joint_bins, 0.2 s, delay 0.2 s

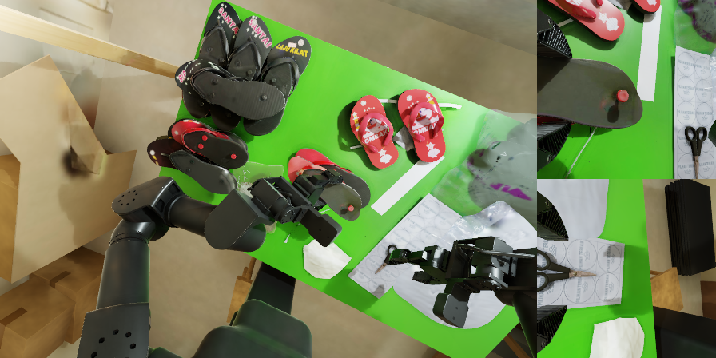R joints -57 -65 91 -92 -7 -55 89, 169 -286 89, -66 12 -74, 17 99 1, 72. L joints -23 37 -58 -136 -25 61 -65, 293 -7 101, 5 -51 -86, -98 12 -13, 70. Camera 461 96 781, -29 9 -95, 36 -91 -20

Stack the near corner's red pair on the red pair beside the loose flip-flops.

128 128 128 128 128 128 128 176 132 125 128 139 129 119 134 115
